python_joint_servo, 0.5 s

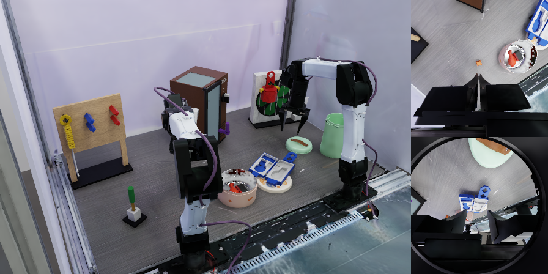R joints -2 105 91 -80 -7 48, 301 -267 138, -5 12 -99, -76 -64 -4, 57. L joints -15 68 60 -44 15 19, 276 199 174, 49 -41 -77, -64 -77 0, 0. Camera -624 606 853, 75 -40 -52, -47 -88 0
right.servo_j([-0.030, 1.826, 1.586, -1.392, -0.124, 0.838])
right.gripper.move(0.057)
left.servo_j([-0.261, 1.190, 1.046, -0.772, 0.270, 0.340])
left.gripper.move(0.000)

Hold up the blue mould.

right.servo_j([-0.060, 1.783, 1.239, -1.171, -0.215, 0.992])
right.gripper.move(0.058)
